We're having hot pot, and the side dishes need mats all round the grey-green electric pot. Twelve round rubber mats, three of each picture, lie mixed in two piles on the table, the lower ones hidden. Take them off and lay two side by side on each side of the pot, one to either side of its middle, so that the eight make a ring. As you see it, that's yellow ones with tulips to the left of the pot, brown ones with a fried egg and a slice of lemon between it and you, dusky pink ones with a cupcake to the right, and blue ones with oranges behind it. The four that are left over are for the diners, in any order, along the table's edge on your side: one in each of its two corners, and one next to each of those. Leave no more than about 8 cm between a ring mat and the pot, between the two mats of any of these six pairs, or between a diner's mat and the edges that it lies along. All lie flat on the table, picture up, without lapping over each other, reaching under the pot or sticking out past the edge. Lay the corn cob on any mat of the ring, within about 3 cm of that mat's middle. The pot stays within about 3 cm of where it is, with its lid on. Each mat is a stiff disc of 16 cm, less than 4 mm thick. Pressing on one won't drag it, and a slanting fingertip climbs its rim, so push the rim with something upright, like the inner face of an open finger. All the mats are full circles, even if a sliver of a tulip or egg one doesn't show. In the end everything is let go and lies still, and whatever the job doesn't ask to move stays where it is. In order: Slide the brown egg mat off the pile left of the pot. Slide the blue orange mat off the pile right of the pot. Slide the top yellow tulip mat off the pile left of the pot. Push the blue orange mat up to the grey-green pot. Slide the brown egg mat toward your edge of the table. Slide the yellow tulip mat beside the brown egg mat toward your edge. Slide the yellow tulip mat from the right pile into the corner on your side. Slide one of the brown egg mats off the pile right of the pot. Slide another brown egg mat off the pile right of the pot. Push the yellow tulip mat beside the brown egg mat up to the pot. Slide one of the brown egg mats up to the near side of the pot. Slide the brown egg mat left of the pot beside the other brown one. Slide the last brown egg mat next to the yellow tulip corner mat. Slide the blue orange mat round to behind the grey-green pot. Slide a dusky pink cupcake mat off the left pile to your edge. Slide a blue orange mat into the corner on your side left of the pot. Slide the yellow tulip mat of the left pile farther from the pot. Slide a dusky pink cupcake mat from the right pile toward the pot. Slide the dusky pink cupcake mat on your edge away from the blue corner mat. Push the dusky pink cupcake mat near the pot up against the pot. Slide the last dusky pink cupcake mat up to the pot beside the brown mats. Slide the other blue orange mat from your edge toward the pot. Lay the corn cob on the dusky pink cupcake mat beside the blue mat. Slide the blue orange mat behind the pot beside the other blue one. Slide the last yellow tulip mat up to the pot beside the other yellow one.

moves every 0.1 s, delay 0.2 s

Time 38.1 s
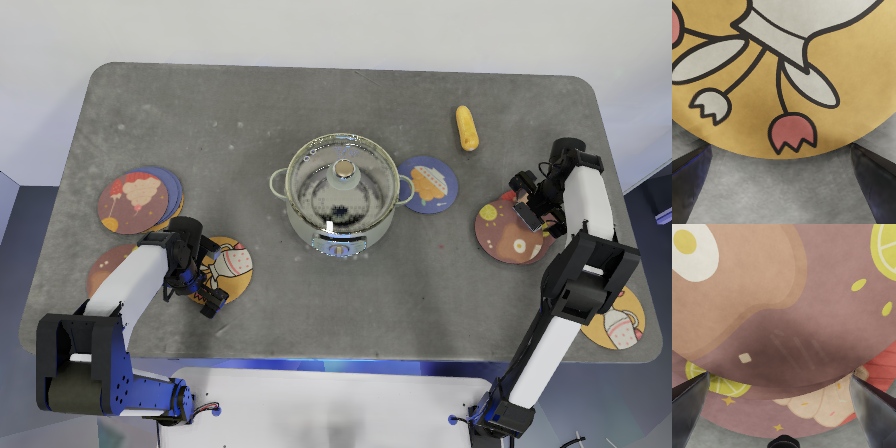C567 R623734355513599506448501586089 L432737306493599490585500448088

R468499482500502503500 L516501531
R467499481500502503500 L515501530
R477499487500502503500 L510501521
R483499490500502502500 L508501516
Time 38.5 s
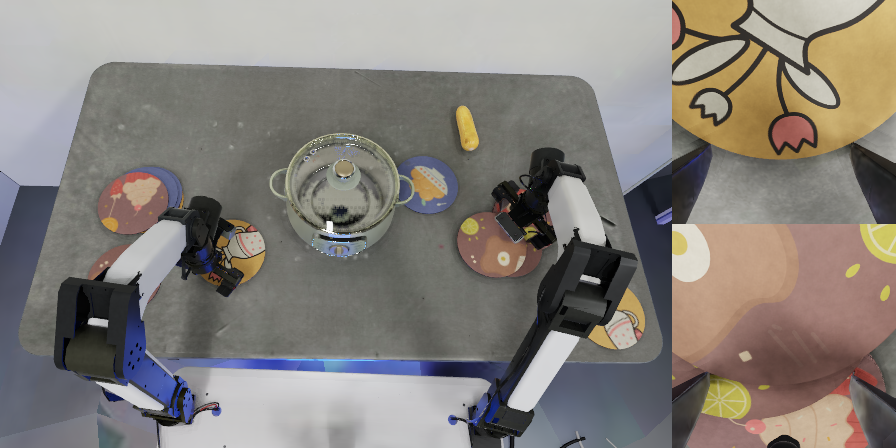C567 R611734348510599504448502586089 L439737317494599490586500449088

R485499490 L507501516
R488501492500501501500 L506501513
R493504496 L503501508
R497506498 L500503504
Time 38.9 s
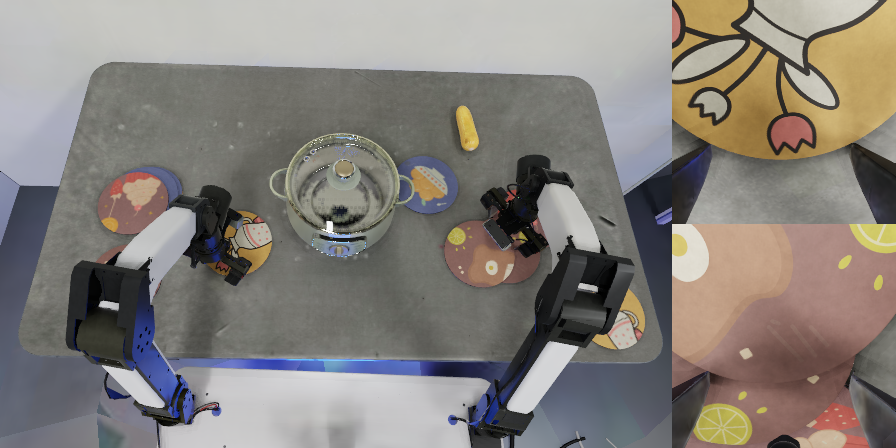C567 R604734344509600504449501586089 L442737322494599490586500449088

R496507498 L499505502
R494507497 L499505502
R492507496499502502500 L499505503
R486507492499502504500 L499505503
